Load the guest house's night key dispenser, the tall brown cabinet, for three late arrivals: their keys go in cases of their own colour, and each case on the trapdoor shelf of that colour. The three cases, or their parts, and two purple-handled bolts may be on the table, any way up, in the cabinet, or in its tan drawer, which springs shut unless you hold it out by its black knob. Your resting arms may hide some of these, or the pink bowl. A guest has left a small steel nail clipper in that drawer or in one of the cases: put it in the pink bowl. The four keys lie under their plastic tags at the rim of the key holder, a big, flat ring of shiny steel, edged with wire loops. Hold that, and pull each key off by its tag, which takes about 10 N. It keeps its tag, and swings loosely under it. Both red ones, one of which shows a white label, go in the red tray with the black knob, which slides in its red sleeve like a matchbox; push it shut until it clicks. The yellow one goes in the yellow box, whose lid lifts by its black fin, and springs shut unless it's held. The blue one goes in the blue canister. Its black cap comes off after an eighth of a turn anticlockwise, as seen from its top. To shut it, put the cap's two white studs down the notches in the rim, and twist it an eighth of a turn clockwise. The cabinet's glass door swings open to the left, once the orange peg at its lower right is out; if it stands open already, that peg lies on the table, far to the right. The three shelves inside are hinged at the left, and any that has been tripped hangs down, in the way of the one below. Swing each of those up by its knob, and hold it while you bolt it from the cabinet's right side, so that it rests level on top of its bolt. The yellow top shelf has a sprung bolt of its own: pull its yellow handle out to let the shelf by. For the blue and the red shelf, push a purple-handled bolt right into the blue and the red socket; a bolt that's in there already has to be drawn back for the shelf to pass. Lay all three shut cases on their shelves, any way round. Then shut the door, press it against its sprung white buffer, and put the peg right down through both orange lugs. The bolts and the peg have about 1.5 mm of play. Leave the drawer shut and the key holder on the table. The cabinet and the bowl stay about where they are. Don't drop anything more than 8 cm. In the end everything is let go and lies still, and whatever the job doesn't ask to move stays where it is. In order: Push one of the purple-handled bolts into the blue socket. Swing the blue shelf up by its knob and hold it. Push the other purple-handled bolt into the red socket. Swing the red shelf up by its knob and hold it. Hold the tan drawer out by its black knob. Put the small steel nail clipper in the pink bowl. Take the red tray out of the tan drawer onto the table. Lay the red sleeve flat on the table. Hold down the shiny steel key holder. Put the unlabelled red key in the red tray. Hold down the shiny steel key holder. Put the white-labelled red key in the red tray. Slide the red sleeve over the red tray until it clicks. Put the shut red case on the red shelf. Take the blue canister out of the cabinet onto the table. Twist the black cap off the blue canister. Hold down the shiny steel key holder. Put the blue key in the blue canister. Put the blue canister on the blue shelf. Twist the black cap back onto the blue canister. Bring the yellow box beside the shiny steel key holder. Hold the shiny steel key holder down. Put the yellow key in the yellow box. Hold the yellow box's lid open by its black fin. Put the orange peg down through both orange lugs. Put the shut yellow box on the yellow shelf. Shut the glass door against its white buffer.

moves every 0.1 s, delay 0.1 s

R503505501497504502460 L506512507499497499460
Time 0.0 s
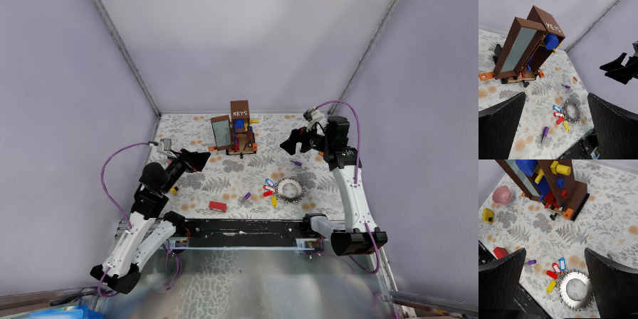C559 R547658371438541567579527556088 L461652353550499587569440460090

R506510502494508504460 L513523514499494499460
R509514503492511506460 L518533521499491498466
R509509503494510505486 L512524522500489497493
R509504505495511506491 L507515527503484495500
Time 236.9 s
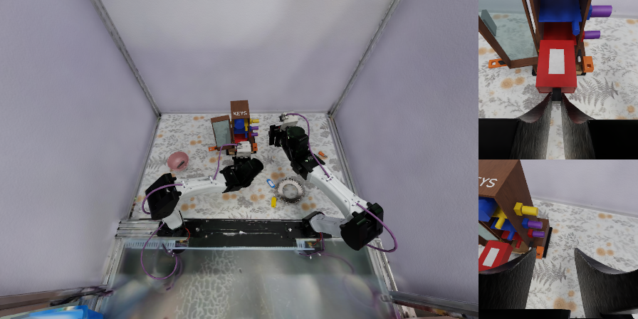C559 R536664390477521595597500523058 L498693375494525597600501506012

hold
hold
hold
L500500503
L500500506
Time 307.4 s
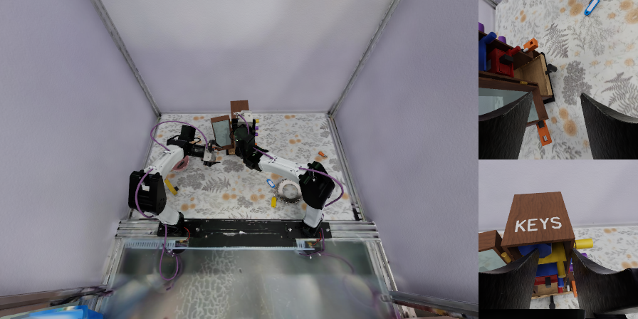C559 R502665405507501600600500493049 L475698377591542505482550415069

R497501504
R498501504501497501500
R499501504501497501500
R501501504501497501500
R502501504501497501500
R503501504501497501500
R505501504501497501500
R506501504501497501500
R508501504501497501500
R509501503500497501500
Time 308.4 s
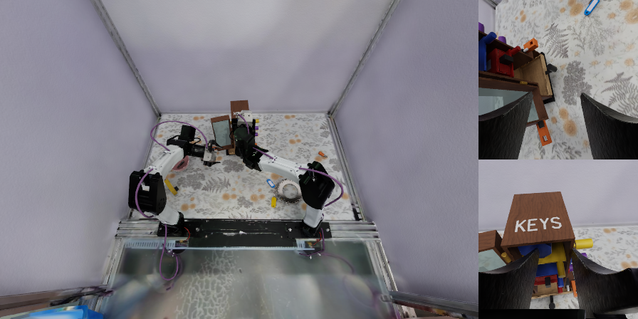C559 R502665405507501600600499493049 L475698377591542505482550415069

R510501503
R510501503
R510501503
R510501503
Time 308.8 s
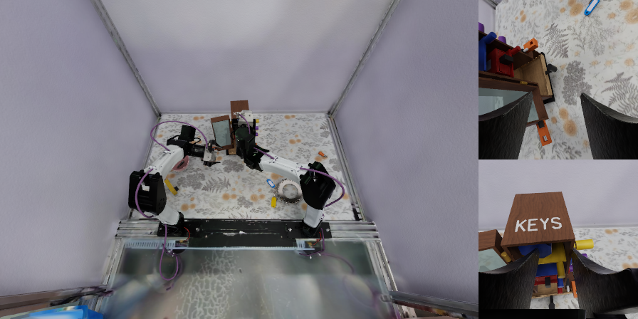C559 R502665405505501600600499495049 L475698377591542505482550415069

R510501502
R500500500500500500500
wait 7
R503500501
R505500501
R507500501
R508500502
R510500502
R512500502
R514500502
R516500502
R514500502
R510500501
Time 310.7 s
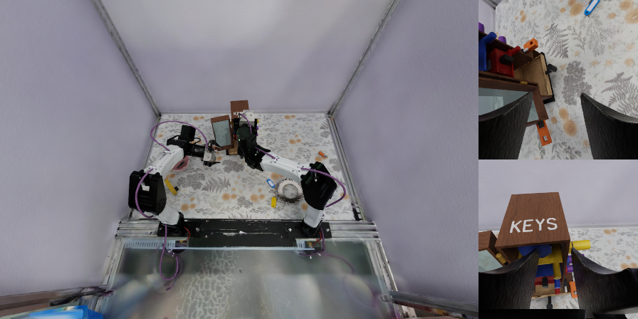C559 R504666406506501600600499494049 L475698377591542505482550415069

R507500501
R508500501
R500500500
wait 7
R497500488
R493500477
R493501476
R488499474500496501512
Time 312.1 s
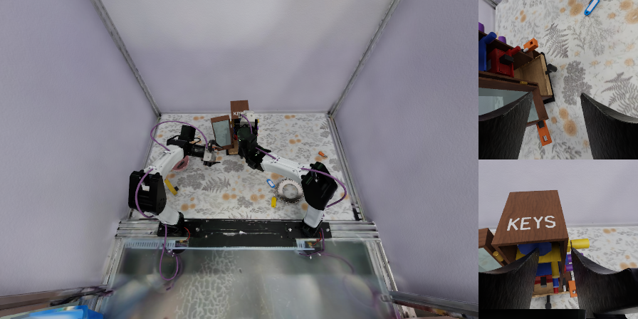C559 R504667404505502600600498495049 L475698377591542505482550415069

R488495475501495502512
R492493479502496502509
R490495485502494502500
R488496490502494503500
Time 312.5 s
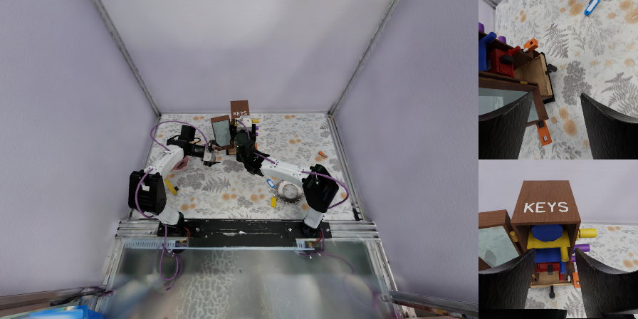C559 R500668399500502600600497500060 L475698377591542505482550415069

R488497493501494502500
R491496496501495502500
R493496499501497502500
R496496502501498502500
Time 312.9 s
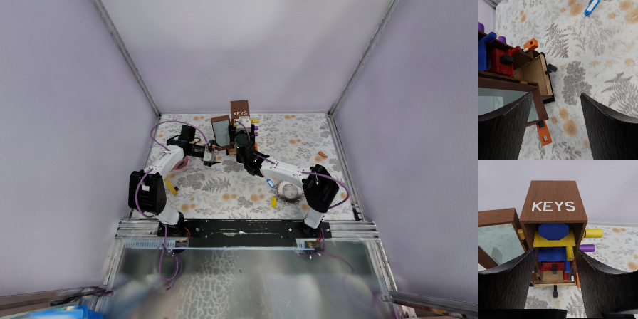C559 R498668399496502600600498504060 L475698377591542505482550415069

R497495504
R497495504
R497495504
R496495502
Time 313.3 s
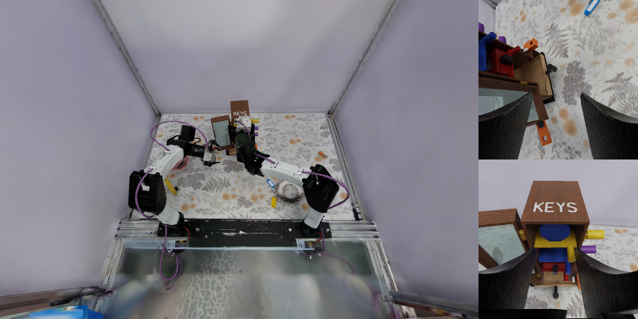C559 R498668400495502600600498505060 L475698377591542505482550415069

R495495501
R495495501
R495495501
R495495501
R495495501
R495495501
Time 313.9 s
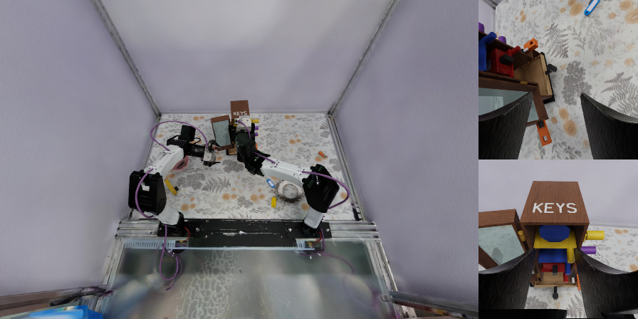C559 R498668400495502600600498505060 L475698377591542505482550415069

R496496500
R497499499
R498501499
R498501499
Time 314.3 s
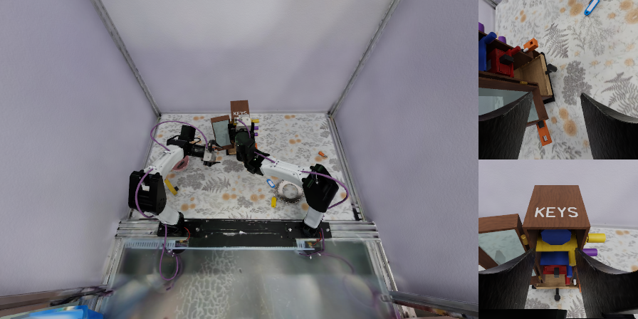C559 R497667400495501600600499505060 L475698377591542505482550415069

R498501499
R498501499
R499500499
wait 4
R500499502
R500499505
R500499506
R499499508
R501500510
R501500509
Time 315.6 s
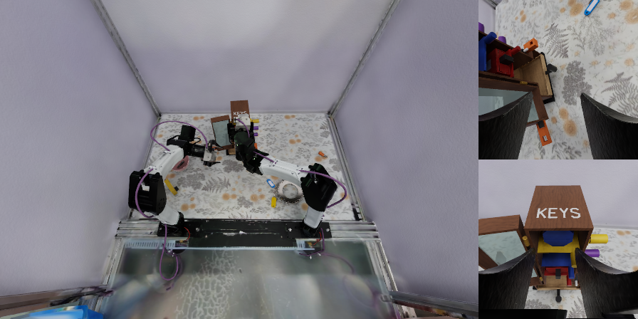C559 R496667401495501600600500505060 L475698377591542505482550415069

R501500510
R500500510
R500499509
R501500509500499500493
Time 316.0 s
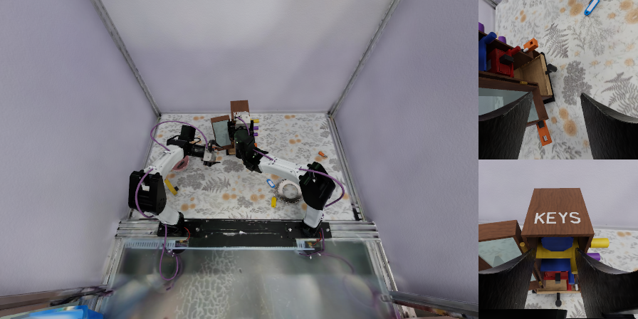C559 R497667404495501600600500505060 L475698377591542505482550415069

R500501509500499500493
R500500508500499500494
R500500509
R500500510
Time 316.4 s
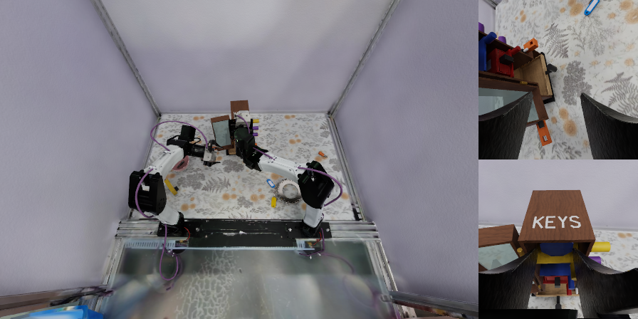C559 R497667406495501600600500505054 L475698377591542505482550415069

R500499509
R500500510
R500500510
R500500509
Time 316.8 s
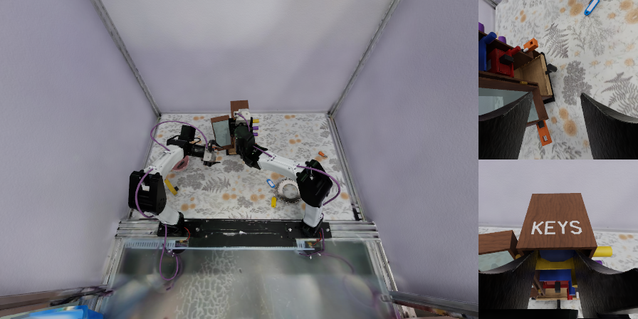C559 R497667408495500600600501505053 L475698377591542505482550415069

R500501506
R499502503
R499502502
R499502502
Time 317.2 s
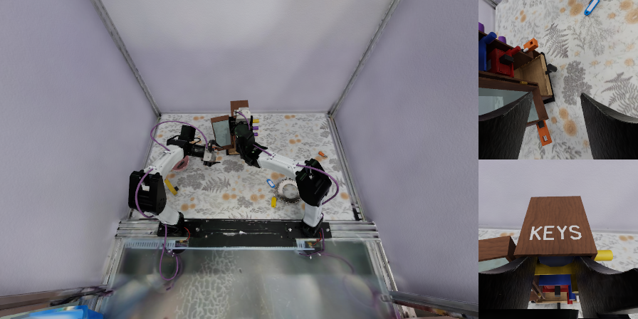C559 R497666410495500600600501505053 L475698377591542505482550415069

R499502502
R499502502
R500502502
R499501501
R499501501
hold
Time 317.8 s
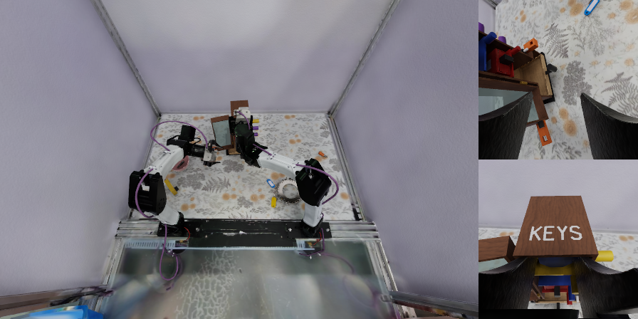C559 R497667410495501600600501505053 L475698377591542505482550415069

hold
R500500500500500500460
R500500500500500500460
R500500500500500500460
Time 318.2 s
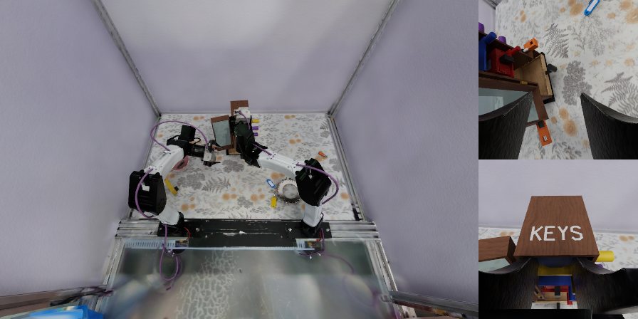C559 R496667410495501600600500505046 L475698377591542505482550415069

R500500500500500500460
R500500500500500500460
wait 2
R500502490
R500504479500499499490
R501503468
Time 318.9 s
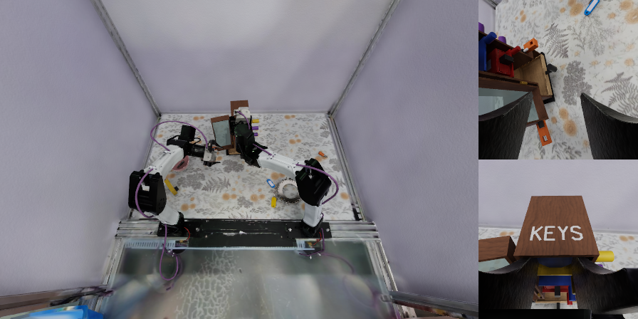C559 R496667410495501600600500505046 L475698377591542505482550415069

R505502459
R506502451
R509502449
R512501452499504499490
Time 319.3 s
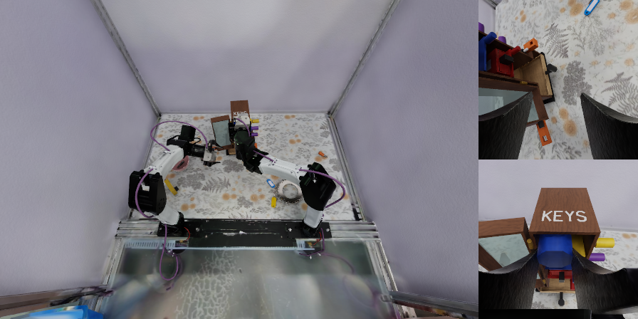C559 R495667401491500600600501509046 L475698377591542505482550415069

R514500458499504499490
R514500464500504500490
R514500474500504500490
R513499477500503500490
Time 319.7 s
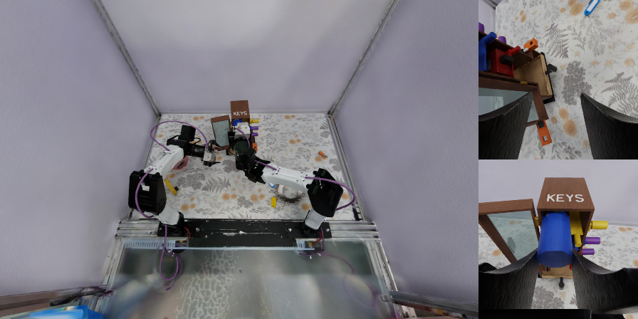C559 R495667390491500600600500509046 L475698377591542505482550415069

R512499480500504500490
R512499479500503500490
R512499480500503500490
R513498481
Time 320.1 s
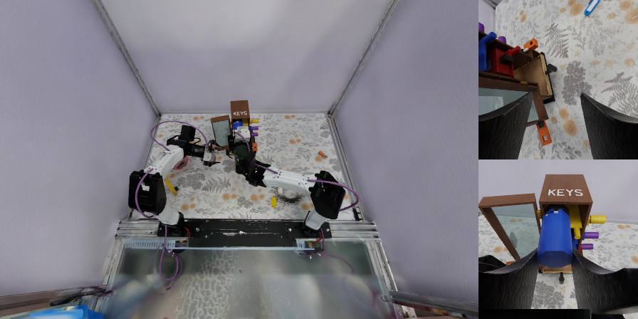C559 R495667386491500600600500509046 L475698377591542505482550415069

R513498482
R513498482
R513498483
R512498486
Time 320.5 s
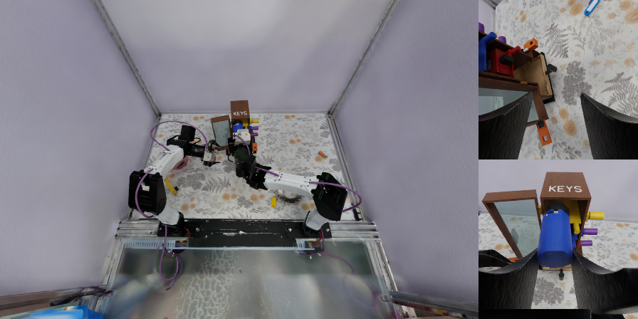C559 R495667382491501600600500509046 L475698377591542505482550415069

R513497489500503501490
R513497492500503501490
R513497492500503501490
R513496492501503501490
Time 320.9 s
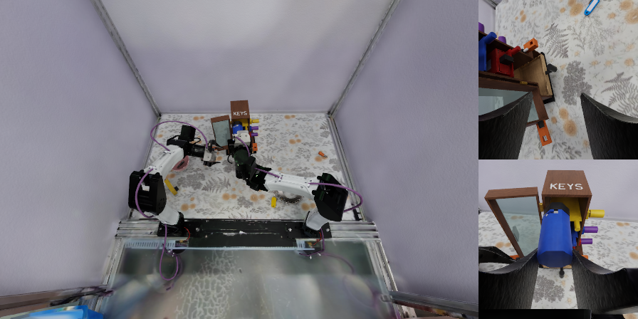C559 R495667381491501600600499509046 L475698377591542505482550415069

R513496492501503501490
R513496492501503501490
R513495492501503501490
R513495492501503501490
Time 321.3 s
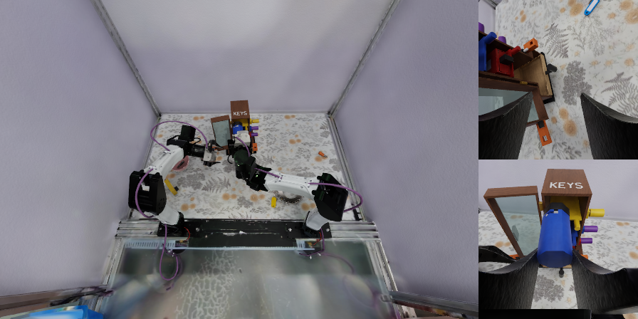C559 R495668381491501600600499509046 L475698377591542505482550415069

R513495492501503501490
R513495492501503501490
R513495492501503501490
R511494494501503501490
R507495497
R503499499
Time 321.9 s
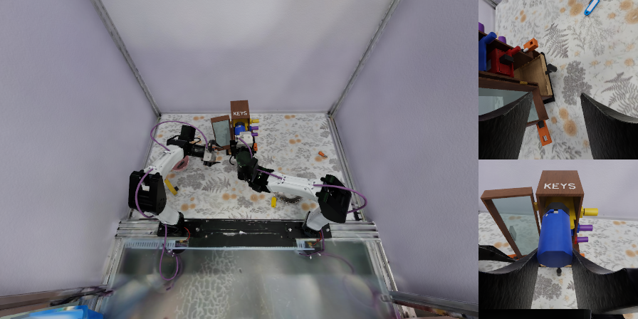C559 R498666379493500600600500507046 L475698377591542505482550415069

hold
R499502500
R499503500
R499502500
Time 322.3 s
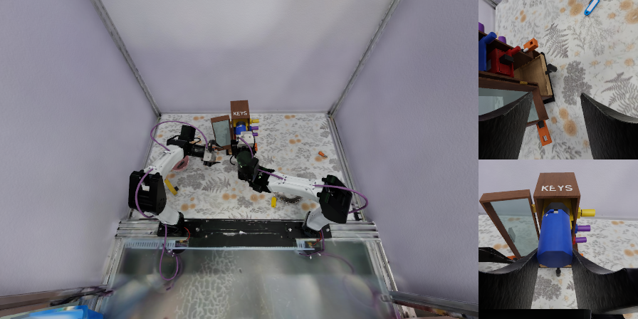C559 R499666379494500600600501506046 L475698377591542505482550415069

R499502500
R499502500
R499502500
R499503500
R499502500
R499502500
R499502500
R499502500
R501503498496494502490 L497501492
R503503496493488506490 L493503485500499498500
R504502492490482509490 L490502479501499497500
R502499490488478512490 L488499478503498496500
R499501489487476512490 L489492482505499494500
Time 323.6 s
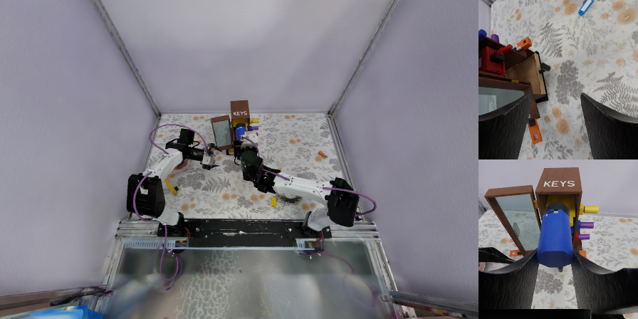C559 R500665377485504599599506515046 L473700372591542506483548414069

R494508487486474511490 L490491483505499493500
R492514485485473510490 L491492483504500493500
R491516484484472510490 L491494482504500493500
R491514483484472511490 L491494481503500493500
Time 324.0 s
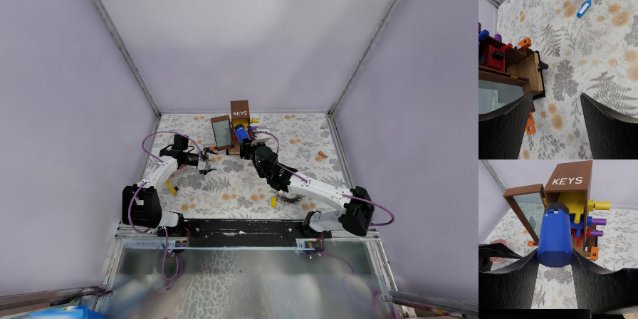C559 R502664375465511593592520533046 L469699367592538509487552415069

R491512482485472512490 L491495479503500493500
R490512481486472513490 L491495479503500493500
R490511480486472514490 L492496478502500494500
R490513479486471514490 L493497478501500494500
